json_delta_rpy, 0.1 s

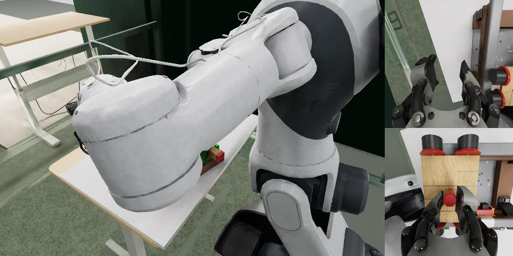R 280 161 193, 14 49 -86, 97 -26 0, 22. L 408 349 217, 48 -12 -87, -26 -97 0, 39. Camera -114 660 698, 44 -67 -60, -83 -55 0

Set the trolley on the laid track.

{"right": {"position": {"x": 0.1, "y": 0.1, "z": -0.3}, "grip": 0.00}}
